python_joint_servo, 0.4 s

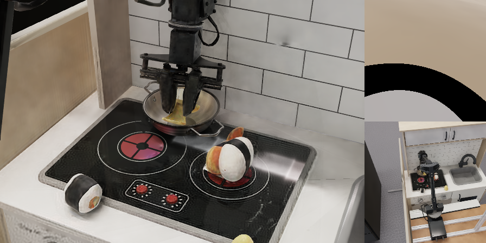R joints 2 27 -3 0 81 -10, 349 8 48, -24 -3 -97, 19 -98 -2, 17. Camera -145 -231 399, 74 35 -57, 43 -90 0
arm.servo_j([0.030, 0.468, -0.061, -0.002, 1.412, -0.179])
arm.gripper.move(0.017)

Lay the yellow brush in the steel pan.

arm.servo_j([0.030, 0.468, -0.061, -0.002, 1.411, -0.176])
arm.gripper.move(0.032)
